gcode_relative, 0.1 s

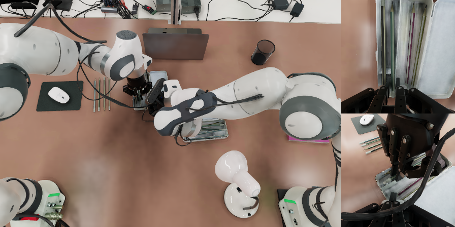R 422 115 35, 29 61 -74, 91 -42 1, 1. L 455 163 41, -18 -3 -98, 21 -98 -1, 13. Camera -23 14 965, 39 0 -92, 3 -100 1

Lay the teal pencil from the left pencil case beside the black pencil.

T1 G91 G1 X0.2 Y-0.3 Z0.0 A0.0 B0.0 C0.0 S0.2
T2 G91 G1 X-0.3 Y0.2 Z-0.2 A0.0 B0.0 C0.0 S13.1
